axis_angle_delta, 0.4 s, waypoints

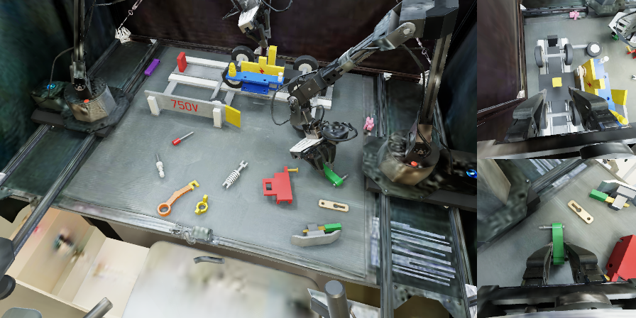R -53 -276 14, -44 -54 -72, -78 63 0, 21. L 282 -29 174, 0 -58 -82, -100 1 0, 46. Camera -563 -161 708, 57 15 -81, 25 -97 -1

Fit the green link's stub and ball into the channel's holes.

right position: 0.0 0.0 0.0; gripper: 1.0
left position: -1.3 -2.0 -2.6; rotation: 0.38 0.60 -0.70 1.5; gripper: 4.5
